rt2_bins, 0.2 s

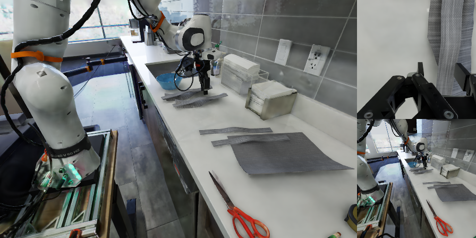R 581 262 91, 8 -2 -100, 9 100 -1, 48. Camera 275 -537 475, 16 82 -55, 97 -22 -4

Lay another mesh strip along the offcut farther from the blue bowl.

0 139 84 128 127 131 121 117
